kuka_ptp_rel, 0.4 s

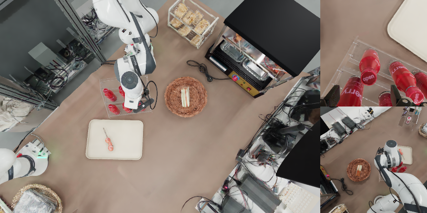R joints -8 -26 -40 -148 -21 125 -17, 261 -304 224, -1 1 -100, -27 -96 -1, 72. Camera 525 -410 1214, -14 16 -98, 75 67 0

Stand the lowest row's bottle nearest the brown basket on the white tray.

PTP_REL {A1 -0.50, A2 0.29, A3 0.55, A4 0.10, A5 0.39, A6 -0.04, A7 -0.27}
GRIP(71.6)
